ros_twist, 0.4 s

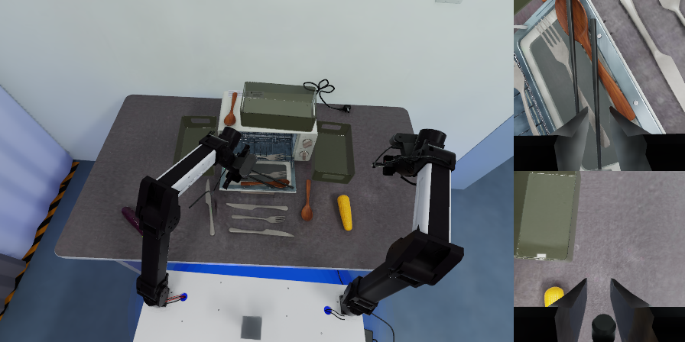R 390 -421 208, 49 0 -87, -2 -100 0, 24. L 413 49 87, 13 -45 -89, -83 44 -34, 22. Camera -90 8 939, 52 0 -85, 4 -100 2

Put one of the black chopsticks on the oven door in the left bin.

right_twist: {linear: {x: 0.000, y: 0.000, z: 0.000}, angular: {x: 0.00, y: 0.00, z: 0.00}}
right_gripper: {position: 0.024}
left_twist: {linear: {x: 0.014, y: -0.002, z: -0.035}, angular: {x: 0.00, y: 0.00, z: 0.00}}
left_gripper: {position: 0.022}
